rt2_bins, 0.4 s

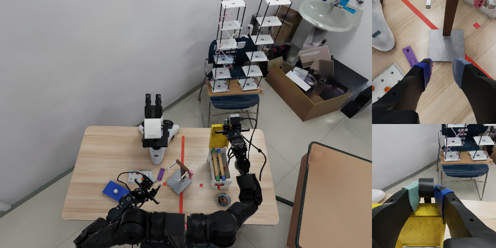R 518 -226 362, 92 10 -37, 11 -99 0, 16. L 232 122 195, 61 -54 -57, -66 -75 -1, 24. Camera -104 -26 1325, 52 1 -85, 3 -100 1

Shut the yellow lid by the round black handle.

0 87 124 132 128 128 128 230 128 128 128 128 128 128 193
